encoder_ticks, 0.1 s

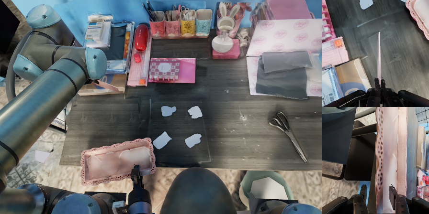R joints 168 -49 133 -206 -136 141, 159 181 9, 78 22 -58, 57 13 81, 42. L joints 81 -92 114 -114 -95 -78, 465 339 191, 1 -10 -100, -94 34 -4, 2. Camera 17 -2 863, 44 11 -89, 5 -99 -10
3965,1485,3557,-294,500,3655,42,2972,1003,3349,746,962,1158,2

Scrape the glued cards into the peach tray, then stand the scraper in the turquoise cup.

3961,1491,3554,-300,503,3650,41,2972,1003,3349,746,962,1158,0
